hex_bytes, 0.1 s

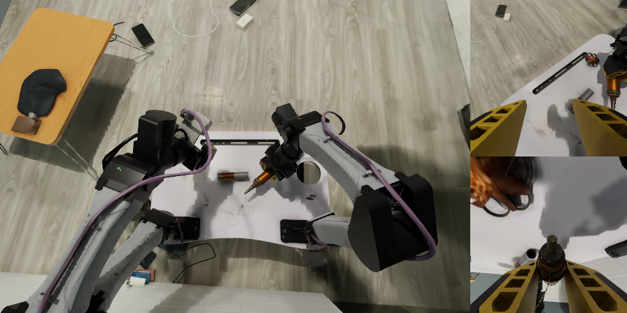R 99 657 121, -30 91 -28, 63 -4 -77, 29. L -106 547 189, 40 76 51, 80 -2 -59, 65. Camera 717, -2 97 26, 100 2 0

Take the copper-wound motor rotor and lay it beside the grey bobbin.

82082084E80A7FA7F5FFF8008008008008008004C5
